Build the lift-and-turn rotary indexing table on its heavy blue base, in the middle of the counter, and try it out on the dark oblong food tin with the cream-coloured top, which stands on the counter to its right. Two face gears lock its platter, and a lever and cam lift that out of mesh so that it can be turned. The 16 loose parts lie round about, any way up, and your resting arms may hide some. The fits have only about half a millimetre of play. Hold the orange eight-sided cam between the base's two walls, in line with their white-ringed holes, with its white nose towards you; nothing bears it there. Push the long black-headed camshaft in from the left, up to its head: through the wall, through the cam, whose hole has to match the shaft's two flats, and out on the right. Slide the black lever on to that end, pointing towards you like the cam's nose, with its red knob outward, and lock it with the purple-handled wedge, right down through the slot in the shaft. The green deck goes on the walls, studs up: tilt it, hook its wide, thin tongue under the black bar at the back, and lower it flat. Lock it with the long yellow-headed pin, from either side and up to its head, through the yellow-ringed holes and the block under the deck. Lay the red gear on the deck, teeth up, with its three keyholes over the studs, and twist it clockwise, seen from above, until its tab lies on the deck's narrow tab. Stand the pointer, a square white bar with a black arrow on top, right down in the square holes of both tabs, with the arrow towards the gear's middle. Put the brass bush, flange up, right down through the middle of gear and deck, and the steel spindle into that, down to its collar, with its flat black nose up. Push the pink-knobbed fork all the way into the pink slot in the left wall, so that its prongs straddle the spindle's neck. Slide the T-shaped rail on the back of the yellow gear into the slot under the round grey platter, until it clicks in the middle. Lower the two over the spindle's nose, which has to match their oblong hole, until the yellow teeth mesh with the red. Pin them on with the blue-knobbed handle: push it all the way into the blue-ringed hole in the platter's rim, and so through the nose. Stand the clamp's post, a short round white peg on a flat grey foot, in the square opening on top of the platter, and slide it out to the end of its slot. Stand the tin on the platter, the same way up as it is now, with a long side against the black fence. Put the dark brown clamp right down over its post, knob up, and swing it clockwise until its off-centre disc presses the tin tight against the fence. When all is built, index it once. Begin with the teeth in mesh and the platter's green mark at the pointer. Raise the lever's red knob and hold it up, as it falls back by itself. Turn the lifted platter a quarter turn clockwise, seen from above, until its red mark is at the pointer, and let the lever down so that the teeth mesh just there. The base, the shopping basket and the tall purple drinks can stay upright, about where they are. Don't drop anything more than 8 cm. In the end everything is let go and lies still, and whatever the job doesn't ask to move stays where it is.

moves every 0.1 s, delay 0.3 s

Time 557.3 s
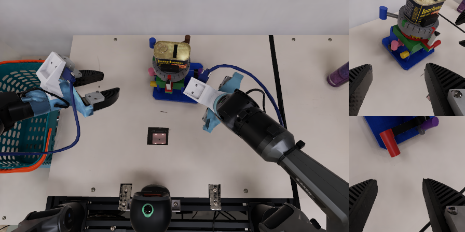C573 R528645312503589546548458577060 L453629314568555549568478430068

R505487494495504517500 L480497493505487499500
R507485494496505519500 L486499502503492500500
R509482494497505523500 L488500504501494500500
R508482493499505524500 L488500505501494501500
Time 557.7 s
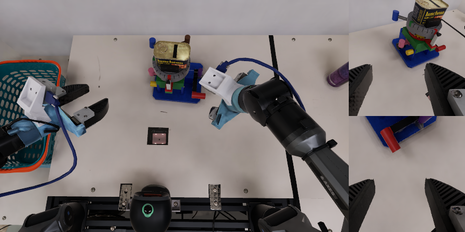C573 R533641310489592538560476577067 L446626304560548565579481442068

R507483492501506525500 L489500504501494500500
R506485491502506525500 L489501504501494500500
R506485492505507524500 L491501504500496500500
R506484493507507523500 L494500503
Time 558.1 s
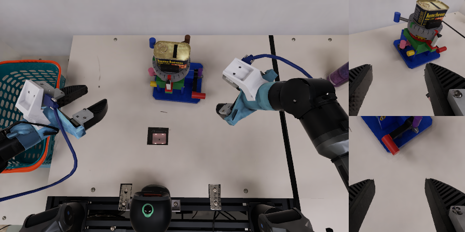C573 R537635310470588537569493572067 L445626304558547566580481443068

R506483494509508522500 L497500501
R506483495511509521500
R502487496508506515500
R501488497509506513500
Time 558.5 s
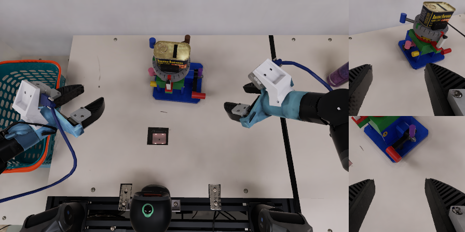C573 R542631308453576545576508565067 L443626304556546569582481446068

R501489496509506512500
R503489496509506512500
R500491497507504508500
R500491498507504507500
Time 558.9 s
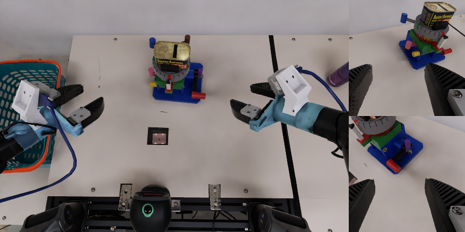C573 R545627307447563557580515559067 L443626304556546569582481446068

R501491497508505507500
R503491497509506508500
R503490498509506508500
R500492498506503506500
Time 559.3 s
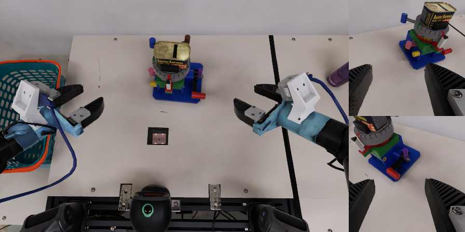C573 R547625307446553565582517555067 L443626304556546569582481446068

R498494498504501504500
R497496498502500502500
R497497497
R497497497
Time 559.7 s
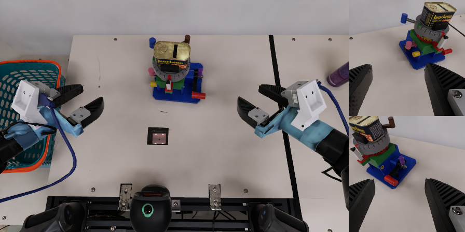C573 R549623306447545572584518551067 L443626305555546569582482446068

R497498498
R497498498
R498499499
hold
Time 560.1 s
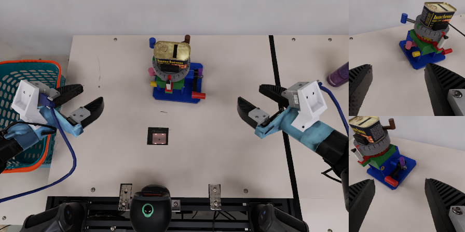C573 R549623306447545572584518551067 L443626305555546569582482446068

hold
hold
hold
hold
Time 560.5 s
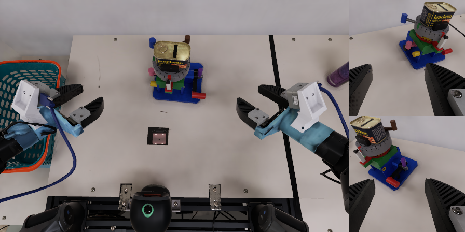C573 R548622306446543572584519551067 L443626305555546569582482446068

hold
hold
hold
hold
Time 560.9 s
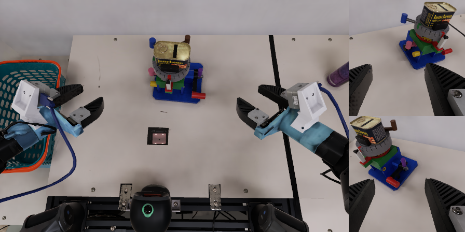C573 R548622306446543572584519551067 L443626305555546569582482446068

hold
hold
hold
hold
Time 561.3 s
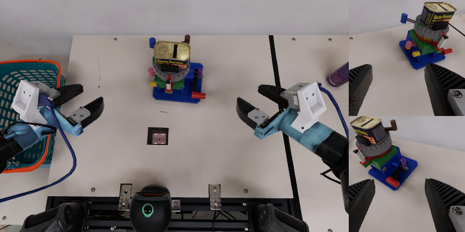C573 R548622306446543572584519551067 L443626305555546569582482446068

hold
hold
hold
hold
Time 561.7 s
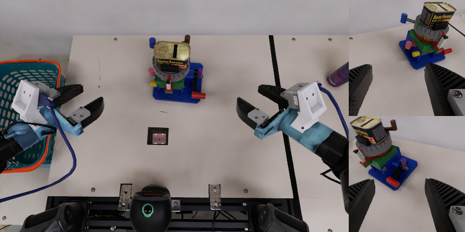C573 R548622306446543572584519551067 L443626304556546569582482446068

done
